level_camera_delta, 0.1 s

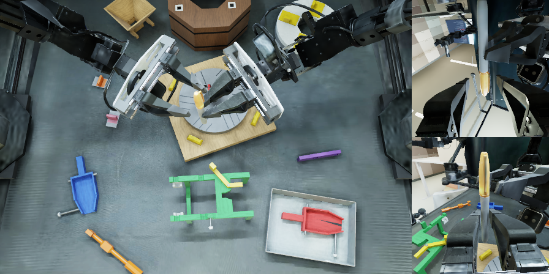R -4 558 244, -86 -1 -51, -51 0 86, 11. L -25 519 243, 85 -9 -52, 52 -9 85, 40. Camera 722, 0 94 33, 100 0 0

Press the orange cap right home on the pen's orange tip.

R499497500500500502489 L473492517501499499506
